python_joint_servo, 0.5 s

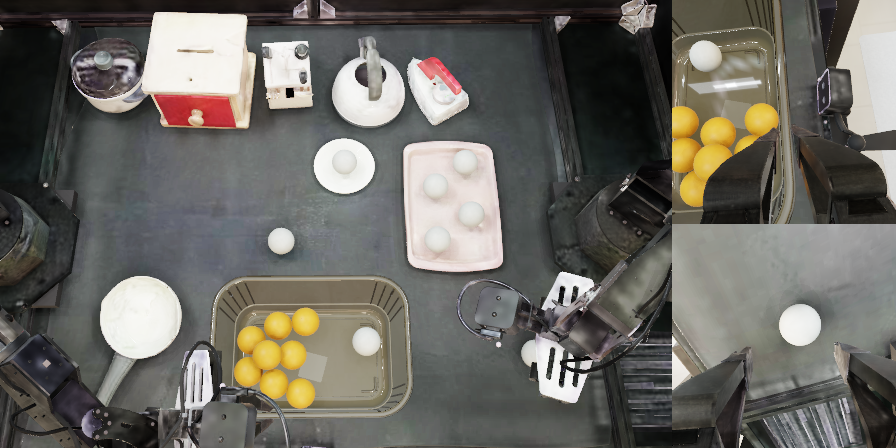R joints 47 -13 43 0 60 64, -185 -300 89, -2 0 -100, 95 -31 -2, 56. L joints -47 11 21 56 43 -83, -258 64 126, 6 -71 -71, -100 1 -9, 7. Camera -294 -12 867, 35 -2 -93, -3 -100 1
right.servo_j([0.820, -0.234, 0.751, 0.009, 1.052, 1.120])
right.gripper.move(0.056)
left.servo_j([-0.815, 0.200, 0.360, 0.986, 0.754, -1.447])
left.gripper.move(0.007)

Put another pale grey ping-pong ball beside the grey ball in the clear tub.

right.servo_j([0.850, -0.220, 0.802, -0.005, 1.004, 1.158])
right.gripper.move(0.057)
left.gripper.move(0.000)
